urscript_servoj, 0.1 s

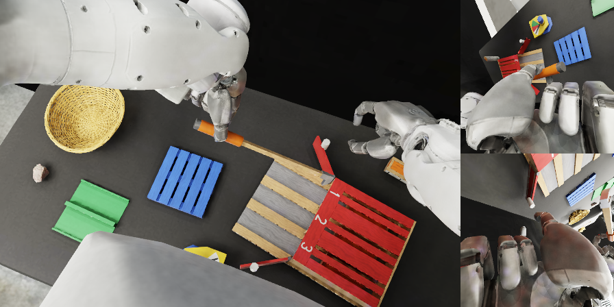R joints 115 -22 -66 70 -41 -18 9, 575 -144 147, 1 35 -94, -100 0 -1, 35, tips -46 -74 196, -43 -118 194, -21 -78 98, -2 -81 93, 17 -87 81. L joints 137 -10 -62 84 -13 32 -20, 439 94 253, -58 -3 -81, 78 25 -57, 16, tips -42 87 192, -41 111 191, -19 78 100, 0 81 94, 19 84 83. Camera 197 -11 842, 34 12 -93, 34 -94 0
servoj([2.0098, -0.3880, -1.1493, 1.2269, -0.7080, -0.3091, 0.1545]) # right
rq_move(161) # right
set_thumb([-0.046, -0.074, 0.196]) # right
set_index([-0.043, -0.118, 0.194]) # right
set_middle([-0.021, -0.078, 0.098]) # right
set_ring([-0.002, -0.081, 0.093]) # right
set_little([0.017, -0.087, 0.081]) # right
servoj([2.3991, -0.1750, -1.0860, 1.4590, -0.2308, 0.5610, -0.3490]) # left
rq_move(213) # left
set_thumb([-0.042, 0.087, 0.192]) # left
set_index([-0.041, 0.111, 0.191]) # left
set_middle([-0.019, 0.078, 0.100]) # left
set_ring([0.000, 0.081, 0.094]) # left
set_little([0.019, 0.084, 0.083]) # left

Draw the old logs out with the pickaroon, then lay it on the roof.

servoj([1.9965, -0.3848, -1.1545, 1.2059, -0.7030, -0.3055, 0.1692]) # right
rq_move(153) # right
set_thumb([-0.046, -0.075, 0.196]) # right
rq_move(255) # left
